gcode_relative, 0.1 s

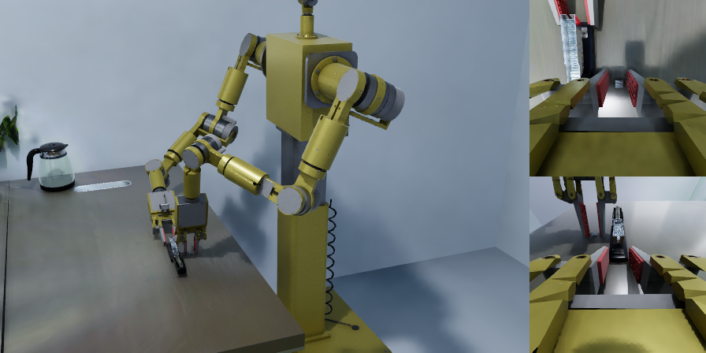R 477 34 17, 6 91 -40, 100 -6 0, 28. L 433 120 18, -2 -31 -95, -100 6 0, 25. Base. Camera 816 1781 872, -33 -88 -34, -94 35 0

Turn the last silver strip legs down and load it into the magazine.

T1 G91 G1 X0.0 Y0.0 Z0.0 A0.0 B0.0 C0.0 S16.6
T2 G91 G1 X-0.7 Y0.8 Z0.0 A0.1 B0.1 C-0.1 S24.9
